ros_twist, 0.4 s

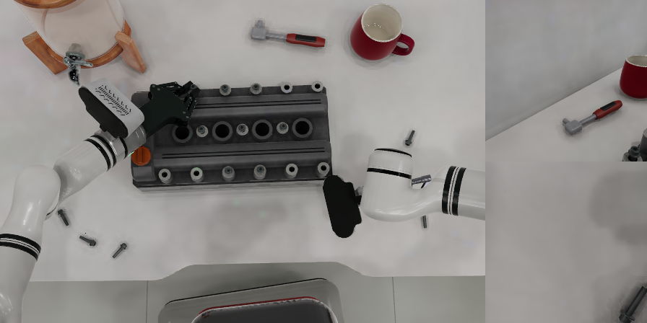R 263 -293 14, 5 -34 -94, 99 11 1, 22. L 470 74 105, 58 -66 -48, -75 -66 0, 12. Camera 160 12 972, 20 -2 -98, -10 -99 0

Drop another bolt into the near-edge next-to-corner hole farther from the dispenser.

right_twist: {linear: {x: -0.003, y: -0.002, z: -0.003}, angular: {x: -0.01, y: 0.02, z: 0.00}}
right_gripper: {position: 0.000}
left_twist: {linear: {x: 0.000, y: 0.000, z: -0.004}, angular: {x: 0.00, y: 0.00, z: 0.00}}
left_gripper: {position: 0.023}
